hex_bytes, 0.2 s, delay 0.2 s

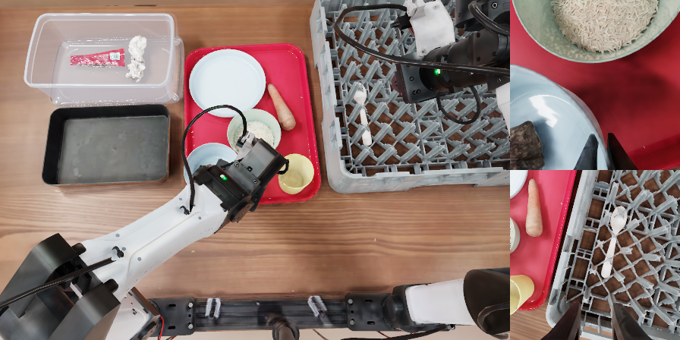R 238 499 307, -12 91 39, 95 0 30, 20. L -35 714 206, -2 90 43, 90 21 -39, 7. Camera 783, 0 95 30, 100 0 0

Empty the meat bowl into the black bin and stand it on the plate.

800800800800800800CBB8AD75870B7787E16A9FFF
